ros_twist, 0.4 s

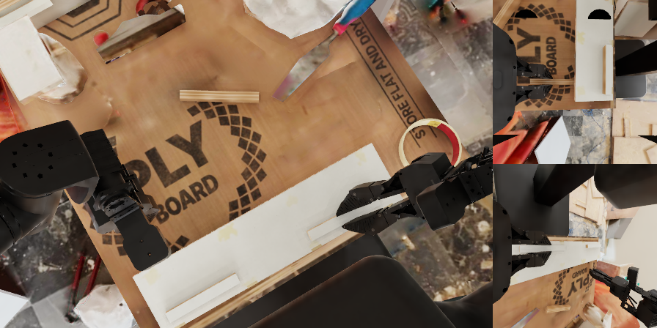R 159 -162 54, 14 70 -70, 99 -6 15, 16. L 329 123 22, -8 0 -100, 3 100 0, 15. Camera 169 19 1006, 15 -9 -99, -51 -86 0

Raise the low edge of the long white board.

right_twist: {linear: {x: 0.000, y: 0.000, z: 0.000}, angular: {x: 0.00, y: 0.00, z: 0.00}}
right_gripper: {position: 0.000}
left_twist: {linear: {x: -0.051, y: 0.002, z: -0.003}, angular: {x: 0.00, y: 0.00, z: 0.00}}
left_gripper: {position: 0.000}
